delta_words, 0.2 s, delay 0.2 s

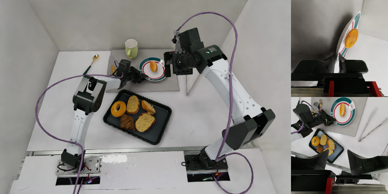R 132 577 466, -27 78 56, 96 15 24, 68. L 7 827 633, 59 52 61, 37 -85 37, 8. Camera 856, 1 87 50, 100 -1 0

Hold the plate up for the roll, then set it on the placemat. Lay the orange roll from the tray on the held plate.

R open 1 L left 3 down 18 near 2 tipnear 2 ccw 1 tipleft 1 open 12
